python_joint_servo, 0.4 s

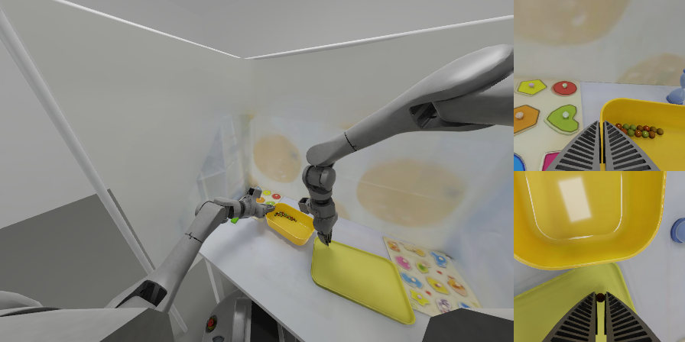R joints 49 -27 -146 -103 138 -57 -32, 278 -273 45, 1 -31 -95, 67 -71 24, 10. L joints 57 13 20 -102 -14 50 -25, 479 -62 53, 57 -66 -49, -68 -71 17, 4. Base. Camera -126 24 592, 89 0 -46, 0 -100 0
right.servo_j([0.862, -0.474, -2.541, -1.805, 2.400, -0.987, -0.562])
right.gripper.move(0.010)
left.servo_j([0.999, 0.225, 0.344, -1.786, -0.242, 0.880, -0.437])
left.gripper.move(0.004)
base.move(0.000, 0.000, 0.000)

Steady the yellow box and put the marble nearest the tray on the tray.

right.servo_j([0.844, -0.466, -2.545, -1.791, 2.400, -0.983, -0.562])
right.gripper.move(0.006)
left.gripper.move(0.000)
base.move(0.000, 0.000, -0.001)
